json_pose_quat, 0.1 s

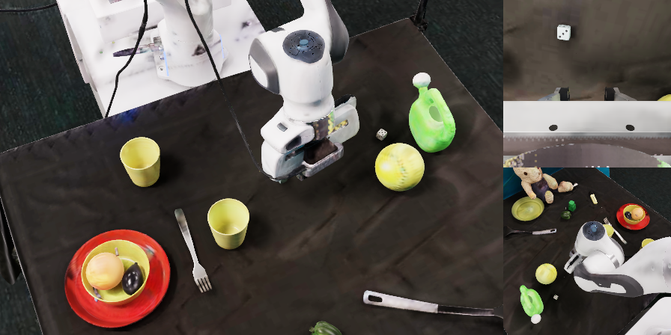R 505 59 85, 21 3 -98, -20 98 -1, 41. Camera 1083 -324 1126, -50 22 -84, 40 91 0
{"arm": {"position": [0.505, 0.059, 0.085], "rotation": [0.109, -0.103, 0.989, 0.005], "gripper": 0.041}}

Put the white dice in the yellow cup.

{"arm": {"position": [0.474, 0.101, 0.083], "rotation": [0.158, -0.134, 0.978, 0.029], "gripper": 0.042}}
